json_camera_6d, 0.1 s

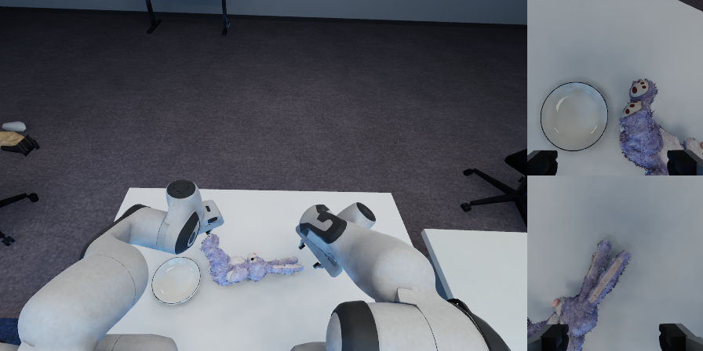R 157 277 941, -46 62 63, 59 75 -31, 65. L -228 203 901, -9 61 79, 88 -32 34, 78. Camera 1070, 2 -68 -73
{"right": {"position": [0.157, 0.277, 0.941], "rotation": [0.661, -0.233, 0.714, 0.593, 0.745, -0.306], "gripper": 0.065}, "left": {"position": [-0.228, 0.203, 0.901], "rotation": [-0.463, -0.727, 0.507, 0.882, -0.322, 0.343], "gripper": 0.078}}

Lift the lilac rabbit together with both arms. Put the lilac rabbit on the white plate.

{"right": {"position": [0.150, 0.297, 0.966], "rotation": [0.742, -0.017, 0.671, 0.388, 0.826, -0.409], "gripper": 0.067}, "left": {"position": [-0.216, 0.213, 0.920], "rotation": [-0.593, -0.677, 0.436, 0.798, -0.426, 0.425], "gripper": 0.078}}
